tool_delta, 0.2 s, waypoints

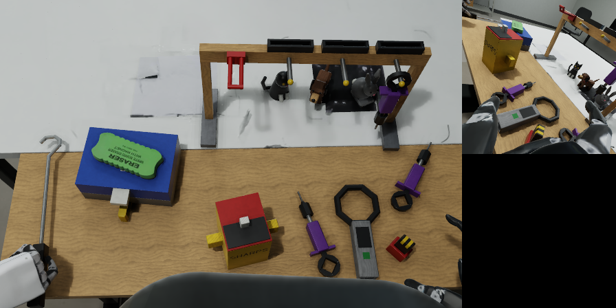R 294 718 199, -75 28 60, 49 -37 79, 97, tips 5 80 162, 3 191 169, 0 109 113, -18 110 112, -34 114 112. L -325 831 218, 2 78 62, 100 -7 6, 22, tips 15 95 167, 16 141 173, 13 100 115, 31 105 113, 47 106 109. Camera 872, 0 89 45, 100 0 0

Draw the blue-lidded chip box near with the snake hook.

R500500500 L535483541499504504479t500500500i500499500
